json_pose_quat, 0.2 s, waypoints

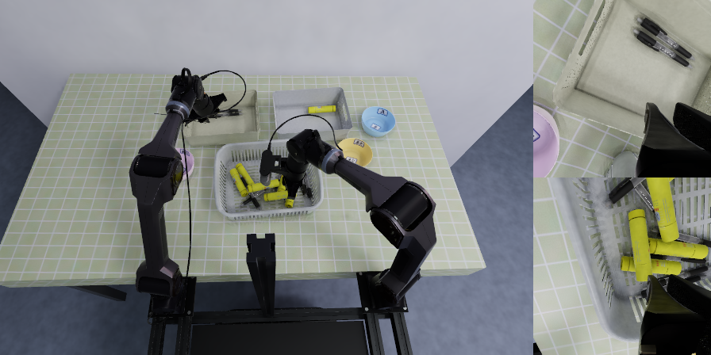R 277 -40 110, 9 8 -99, 99 -12 8, 14. L 519 212 123, 33 -5 -94, 47 -86 21, 21. Camera -138 14 894, 48 2 -87, 0 -100 -2
{"right": {"position": [0.277, -0.040, 0.110], "rotation": [0.000, -0.746, -0.663, -0.059], "gripper": 0.014}, "left": {"position": [0.519, 0.212, 0.123], "rotation": [0.068, 0.952, 0.257, 0.154], "gripper": 0.021}}

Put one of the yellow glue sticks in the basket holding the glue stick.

{"right": {"position": [0.283, -0.032, 0.111], "rotation": [0.015, -0.727, -0.683, -0.061], "gripper": 0.036}, "left": {"rotation": [0.068, 0.951, 0.258, 0.154], "gripper": 0.022}}
